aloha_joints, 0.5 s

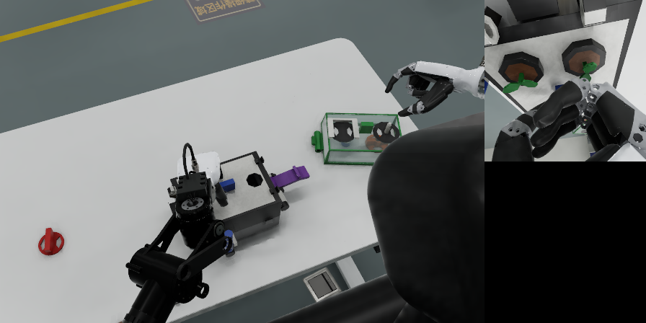R joints 59 -74 6 71 -51 21 23, 437 -354 243, 16 95 -28, 99 -16 0, 54, tips -69 105 189, -74 179 204, -73 119 151, -92 124 140, -112 129 130. L joints -36 0 -48 -82 118 -28 40, 460 8 125, -3 -57 -82, 98 -18 9, 31, tips 49 113 185, 52 180 196, 53 126 143, 74 131 135, 94 134 126. Camera -26 173 968, 51 -22 -83, -39 -92 0
[-0.637, -0.007, -0.830, -1.425, 2.053, -0.491, 0.697, 0.34, 0.049, 0.113, 0.185, 0.052, 0.180, 0.196, 0.053, 0.126, 0.143, 0.074, 0.131, 0.135, 0.094, 0.134, 0.126, 1.027, -1.291, 0.112, 1.246, -0.898, 0.372, 0.397, 0.59, -0.069, 0.105, 0.189, -0.074, 0.179, 0.204, -0.073, 0.119, 0.151, -0.092, 0.124, 0.140, -0.112, 0.129, 0.130]

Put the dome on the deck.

[-0.652, -0.030, -0.941, -1.523, 2.034, -0.646, 0.768, 0.40, 0.049, 0.113, 0.185, 0.052, 0.180, 0.196, 0.053, 0.126, 0.143, 0.074, 0.131, 0.135, 0.094, 0.134, 0.126, 1.027, -1.291, 0.112, 1.246, -0.898, 0.372, 0.397, 0.61, -0.068, 0.106, 0.189, -0.074, 0.179, 0.204, -0.073, 0.119, 0.151, -0.092, 0.124, 0.140, -0.112, 0.129, 0.130]
